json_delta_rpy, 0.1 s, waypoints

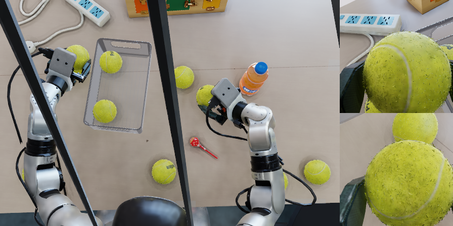R 377 -83 84, 43 69 -58, 84 -54 -2, 62. L 424 270 136, 89 -14 -44, -24 -95 -20, 62. Camera 98 -16 932, 25 3 -97, 13 -99 0

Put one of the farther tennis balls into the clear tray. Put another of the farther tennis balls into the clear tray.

{"right": {"position": {"x": 0.2, "y": -0.2, "z": 0.1}, "rotation": {"roll": -0.2, "pitch": 0.3, "yaw": 0.0}, "grip": 0.53}, "left": {"position": {"x": 9.0, "y": -25.7, "z": -3.2}, "rotation": {"roll": 2.0, "pitch": 0.6, "yaw": -4.4}, "grip": 0.53}}
